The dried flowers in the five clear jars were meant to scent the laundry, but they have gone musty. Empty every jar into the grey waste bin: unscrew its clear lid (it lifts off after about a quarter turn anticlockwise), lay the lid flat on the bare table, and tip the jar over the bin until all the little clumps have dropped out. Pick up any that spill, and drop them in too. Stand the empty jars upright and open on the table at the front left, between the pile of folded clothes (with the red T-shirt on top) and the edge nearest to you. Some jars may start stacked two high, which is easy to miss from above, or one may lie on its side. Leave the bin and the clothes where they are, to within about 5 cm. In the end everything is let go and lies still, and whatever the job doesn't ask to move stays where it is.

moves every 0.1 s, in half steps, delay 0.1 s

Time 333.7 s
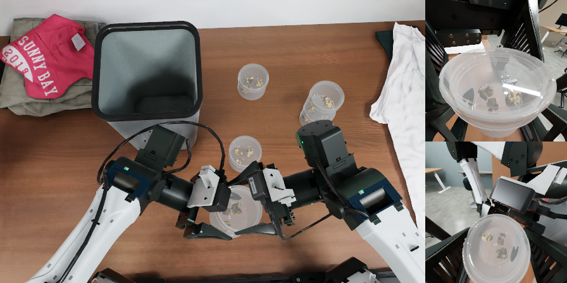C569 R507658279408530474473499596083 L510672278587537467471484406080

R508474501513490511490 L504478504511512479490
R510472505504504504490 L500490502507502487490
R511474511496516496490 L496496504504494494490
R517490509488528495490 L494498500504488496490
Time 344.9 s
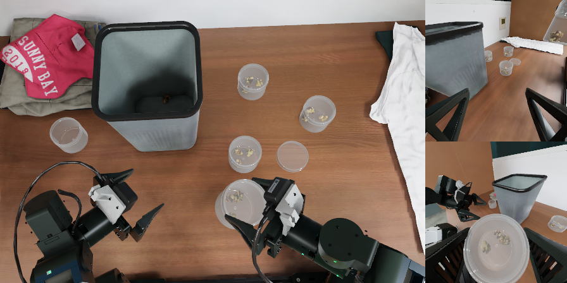C569 R510656284419525553557513581083 L471676291574531560561507421094

R491518491500494496490 L599426421504546502500
R493514492500494496490 L589434430502542500500
R493514492500494496490 L575460455498528498500
R493512492500494498490 L566480475498518498500
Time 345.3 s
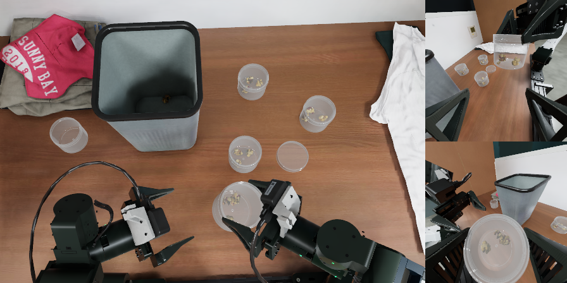C569 R509657283419526552557513581083 L487668279587531538536510407094

R495512492 L543492491496506498500
R496512494 L524506498492500499500
R496512494 L508510505492494501500
R496512494 L502506504496496500500
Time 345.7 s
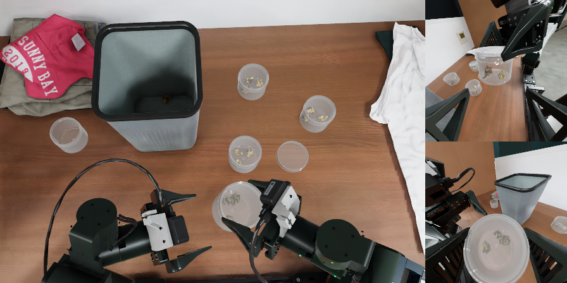C569 R509657283419526552557513581083 L495666276591529530528510405094

R496512494 L500502504
R496512494
R495514492
R498514494
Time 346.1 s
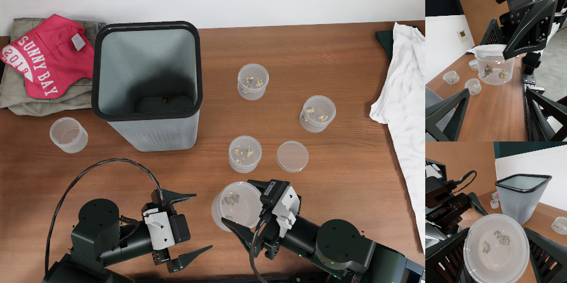C569 R509657283418525552556513582083 L495666276590530531529509405094

R498510496
R500508498
R500508498
R500508498
R500508498
R500508498
R500510498
R500508498
R500508498
R500508498
R500508498
R500508498 L511496513498494502500
R500508500 L520490527498488504500
